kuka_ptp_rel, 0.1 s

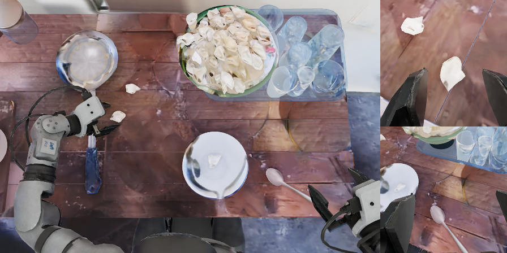R joints 38 -61 -98 -35 71 80 52, 165 -277 244, 74 33 -58, 38 -92 -3, 80. L joints -46 67 -40 28 -36 8 -58, 338 198 38, 35 -65 -68, -88 -47 0, 54. Camera 150 -7 865, 19 0 -98, 0 -100 0

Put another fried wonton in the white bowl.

L: PTP_REL {A1 0.19, A2 -1.61, A3 -0.38, A4 1.28, A5 0.65, A6 -0.57, A7 1.15}
L: GRIP(54.9)
